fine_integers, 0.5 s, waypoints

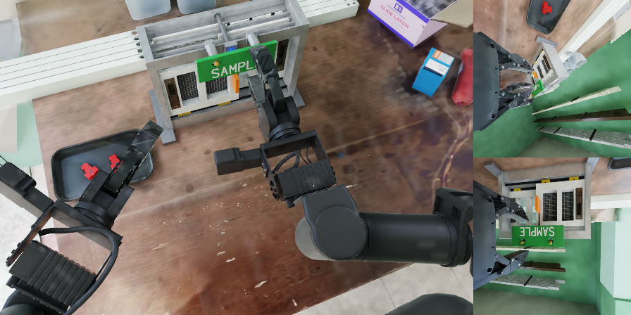R 586 -140 245, 100 -5 1, -1 0 100, 78. L 487 79 258, 75 -62 -24, -9 -46 88, 47. Camera 155 50 783, 42 -15 -89, -34 -94 0
58617,-14009,24532,12268,11618,11739,7823,48669,7933,25788,18642,4310,9079,4735

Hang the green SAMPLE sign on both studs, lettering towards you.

53082,-13479,24270,12260,11713,11787,7840,48662,7929,25765,18646,4313,9083,4824
